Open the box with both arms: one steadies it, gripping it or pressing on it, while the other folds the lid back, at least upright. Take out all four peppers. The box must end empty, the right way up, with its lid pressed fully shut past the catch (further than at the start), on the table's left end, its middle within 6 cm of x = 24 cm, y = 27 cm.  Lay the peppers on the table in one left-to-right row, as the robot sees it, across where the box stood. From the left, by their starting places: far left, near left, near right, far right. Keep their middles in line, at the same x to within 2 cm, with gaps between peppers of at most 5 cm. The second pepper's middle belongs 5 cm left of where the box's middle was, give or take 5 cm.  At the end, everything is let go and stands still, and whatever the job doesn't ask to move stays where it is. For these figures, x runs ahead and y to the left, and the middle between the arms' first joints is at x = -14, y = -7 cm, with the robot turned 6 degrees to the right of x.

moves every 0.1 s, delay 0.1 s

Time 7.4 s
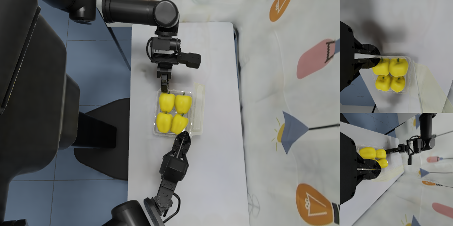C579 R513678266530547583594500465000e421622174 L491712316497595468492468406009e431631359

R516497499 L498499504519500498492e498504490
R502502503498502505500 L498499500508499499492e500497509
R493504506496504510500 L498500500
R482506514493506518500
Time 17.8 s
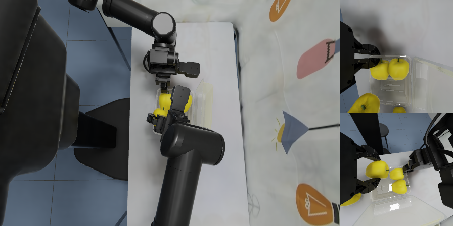C579 R488691281478593530594528482063e488611193 L491712317499599488492488401009e434627367

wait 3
R502500496500499500490 L500497501499501499492
R502500492500497500490 L500495503498501497492
R502500489500495499490 L501491511497500495492
R501500487500493499490e514477488 L503488515496499493492
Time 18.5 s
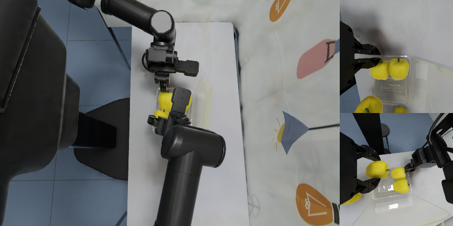C579 R489691278478593529595528484062e489609191 L491712319502599487491487401009e433625370

R501500486500493500490e515474488 L505491534498498495492
R503501483499493500490 L505495548499498498492
R503501484500493499490 L507497558500497499492
R502500486500493499490 L506498557500497500492
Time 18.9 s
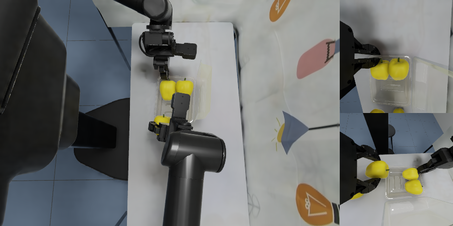C579 R490691273475593527596528493062e494601188 L492709333507598484492484402009e428618379

R505501488500493500490 L505499558501496500492
R509501491500493500490 L506499557501496500492
R518503495499493500490 L505499557500496500492
R525505499499492500490 L505499558500496500492
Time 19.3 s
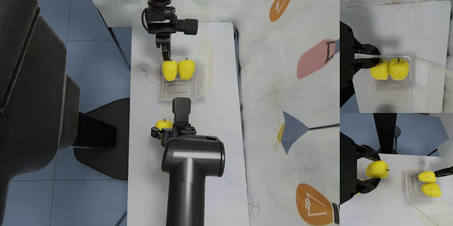C579 R493691269472593524596528503062e496596186 L494709356508598484496484401009e428608388

R527507503500492499490 L505499559501495500492
R525508502500492499490 L505499557501495500492
R517515501500495500490 L505499556500496500492
R511521501 L505500556500496500492
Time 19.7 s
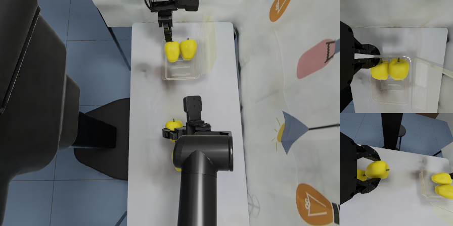C579 R503694270470593522595527513062e501592191 L495709378509598485501485401009e430599394

R502528500 L504503541501497503492
R498531501 L502505525502498505492
R496529500 L504504510501499505492
R497525500 L504504506501499504492
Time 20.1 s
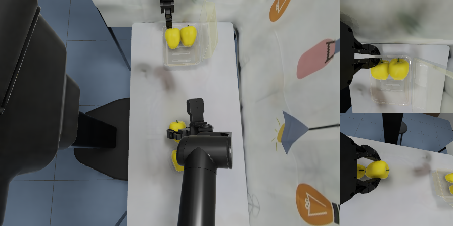C579 R505704270471593521595527514062e500595195 L495711394504599487505487401009e435597396

R497517501 L504502502500499503492
R497512501 L503501500
R498505501500499500518 L503500500500500500514
R498502501500499500518 L501500499500500500510
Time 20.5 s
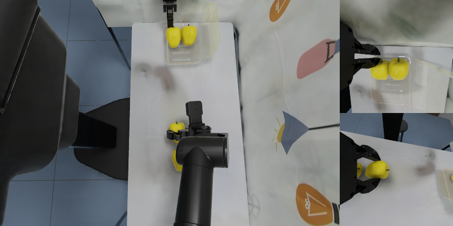C579 R505710270470593521595527513063e499599197 L496712396501599488505488401009e438599395

R498500502500499500516 L501492498500499500508
R498499502500499500507 L501485498
R498492501 L504472497
R499485501 L506463495
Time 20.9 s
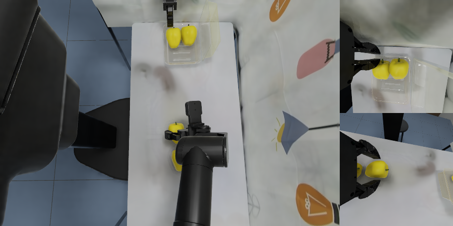C579 R504710270470593521595527514079e499598197 L496708396500599489507489401017e437597396

R501471499 L514470489504502495540
R502460498e502486484 L519481484509502491540
R505460488502502498500e496486470 L521492474511502489540
R504466479504504497500 L525497471511502487540e487514493
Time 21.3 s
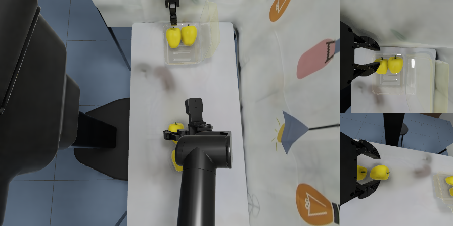C579 R504699269470593521595527514079e499594191 L501698393508600499505499400050e434595397

R505478459505507496500 L527500468511503487540e491517490
R506485449506509495500 L525501469512503488535
R506490441506510494500 L520501472509503490521
R504490442506509494500 L517499477506502492510
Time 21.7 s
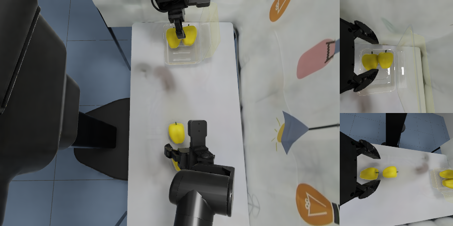C579 R507690252479593530598520506079e490587171 L512699384524595517503517402095e430602393

R502491441506509495500 L510498488503501496500
R502491441506510495500e443482457 L504498491
R501493452505508496500e453487470 L502497497
R501495465504506497500 L502498497
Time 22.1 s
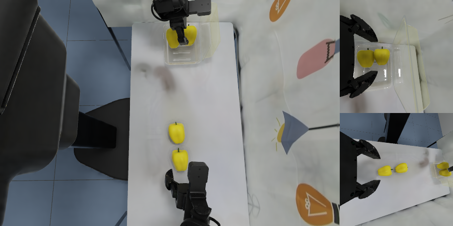C579 R509686229491591540599512495079e472580152 L515699381529593521503522402102e430606390

R501497484502503498500 L501498497
R500499493 L501498497
L501498498
hold
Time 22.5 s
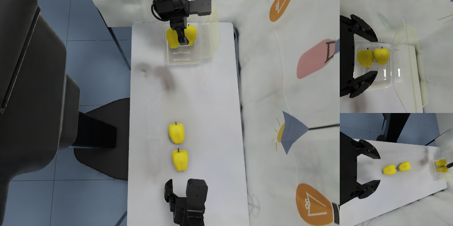C579 R510685223494590543599510492079e464577148 L515698380529593521503521402102e430606390

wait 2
L502507501500499500493
L505515503500499499493
L506523506499498500494
L505525507
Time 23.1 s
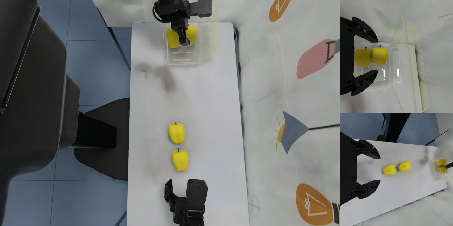C579 R510685223495590543599510492079e464577148 L517702380530593521503521402097e431607389

L505522507
L505519505
L504515505
L502511504
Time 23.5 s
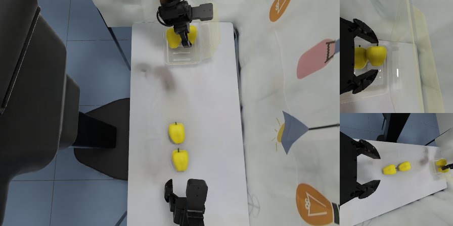C579 R510685223495590543599510492079e464577148 L519709382530593521504520402095e434610387

L500506503500499500460
L500503502500499500460
L499502502500499500460
L498502502501499500472
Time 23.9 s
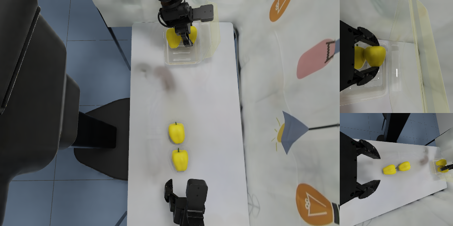C579 R510685223495590543599510492079e464577148 L520711383530593521505520402075e434611386

L497494502501499500473
L496486501500500501473
L495469500500501501474
L494457499501500500481
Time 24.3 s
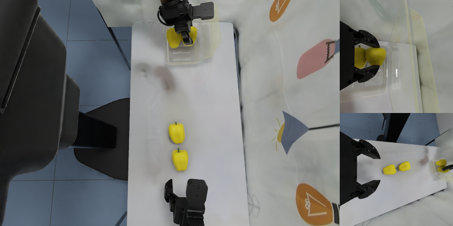C579 R510685223495590543599510492079e464577148 L519706383530593521505520402062e433610387

L492460485500499499490
L488470472
L500500500500500500500
L500500500
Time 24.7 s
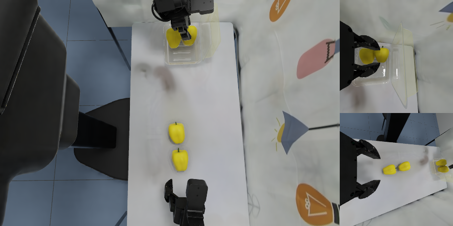C579 R510685223495590543599510492079e464577148 L516694377530593521506520402048e430607389

L497496501
L497497491
hold
hold
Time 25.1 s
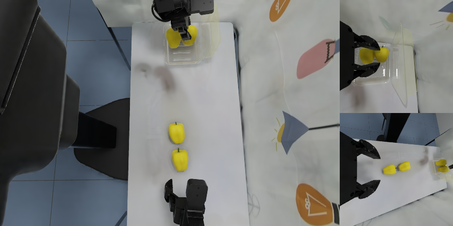C579 R510685223495590543599510492079e464577148 L516693377530593522506521402048e430607389

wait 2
L500504502502500500540
L499509503504501500540
L498514503506502501540
L498518504508502501526
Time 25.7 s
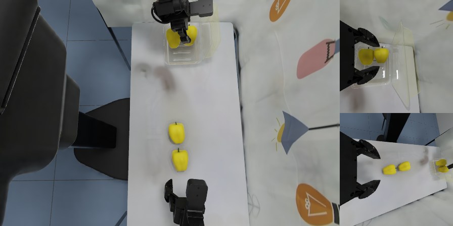C579 R510685223495590543599510492079e464577148 L516695378530592526505525403079e430609388

L499520505508502501514
L499521505507502501506
L504525508504501501500
L507531510
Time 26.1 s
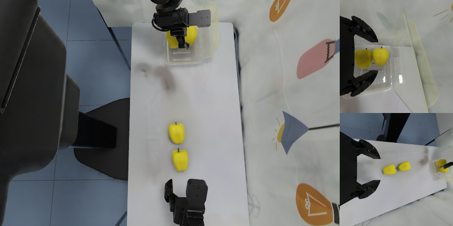C579 R510685223495590543599510492079e464577148 L516703380531589534502535406100e432612385

L507527511
L505521509
L504515506
L502511506
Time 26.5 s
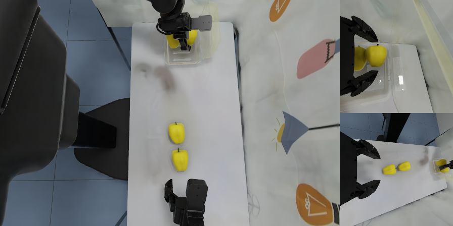C579 R510685223495590543599510492079e464577148 L519712383531589534502536407100e435614383

L501507504500500500460
L500504502500500500460
L499502501500500501460
L499501502500499501471
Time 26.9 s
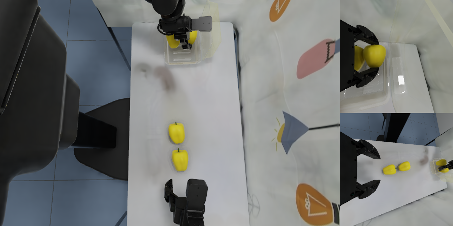C579 R510685223495590543599510492079e464577148 L520714384531589534501536407080e436615383

L497493502500499501473
L497484501500500500473
L498466499500500499473
L497455497
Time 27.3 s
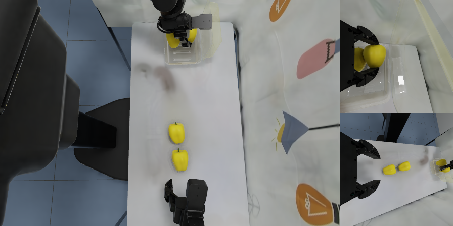C579 R510685223495590543599510492079e464577148 L518709384530589535502536407079e435614384

L494459484
L489468472501499500490e488512489
L481485450499497500490e486527473
L480495438498495499490
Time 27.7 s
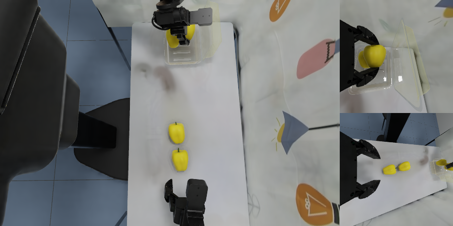C579 R510685223495590543599510492079e464577148 L514695376529588537504537407079e431614383

L476501431498496500490
L476501431499496500490
L476501431499496500490
L476501430498496500490
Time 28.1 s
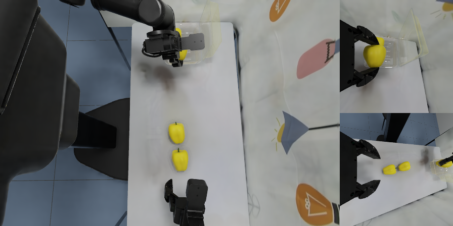C579 R510685223495590543599510492079e464577148 L506694351527588539511538408079e425626365

L477505438498495501490e471522404
L479510446498494501490
L488521468
L492532481
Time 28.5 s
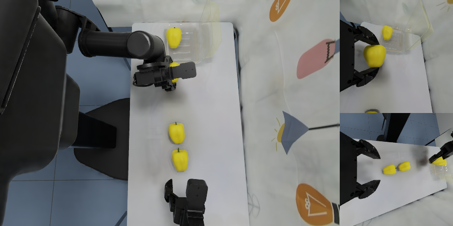C579 R510685223495590543599510492079e464577148 L499697328525589539517536408079e416635335

L496531497
L497525498
L500513500
L499505500
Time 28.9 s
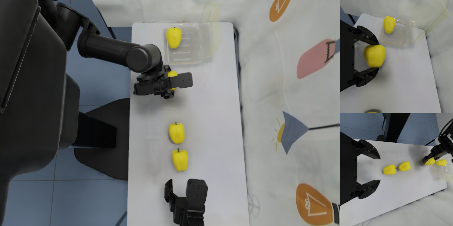C579 R510685223495590543599510492079e464577148 L497708326524589539517536408079e416634337

hold
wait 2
L501504500
L501507500500501500490
L501510499500502500490
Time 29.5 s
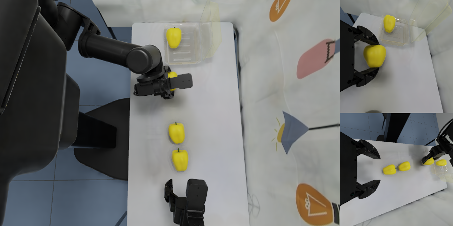C579 R510685223495590543599510492079e464577148 L497709325524589539516536408079e416634337

L501512499500502500490
L501511499
L500508499500502500490
L500504499500501500518e504500508
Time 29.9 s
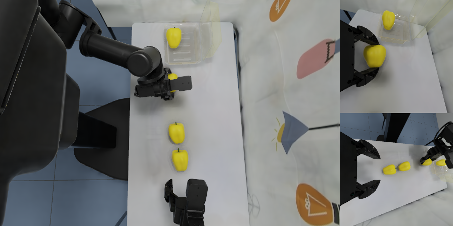C579 R510685223495590543599510492079e464577148 L498713325525589538514536408079e417634339

L500501500500501500518
L501499501500500500516
L500499500500500500508
L501492500
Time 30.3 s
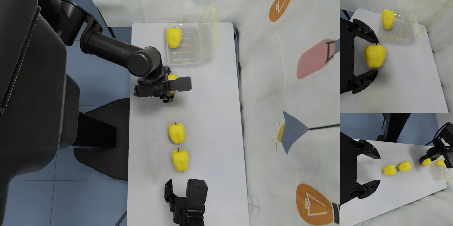C579 R510685223495590543599510492079e464577148 L497714325526589538513536408096e418634341

L501485500
L502471500
L501462501
L504466511497507502486
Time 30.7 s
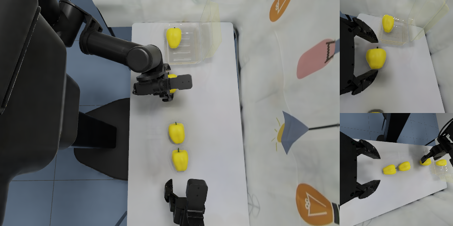C579 R510685223495590543599510492079e464577148 L497706325525589538513536408097e417634341

L505474521494515504486
L509484541493524506488
L511493549490531509494e534470594
L512495558491533510500e544442618
